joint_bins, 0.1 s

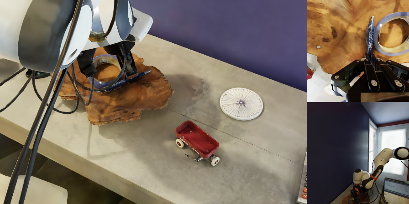R joints 9 38 15 -105 -36 147 78, 621 259 46, 19 -8 -98, 44 90 1, 11. Camera 72 -363 862, 48 47 -74, 70 -71 0

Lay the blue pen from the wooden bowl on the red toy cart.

120 121 133 124 134 125 115 0
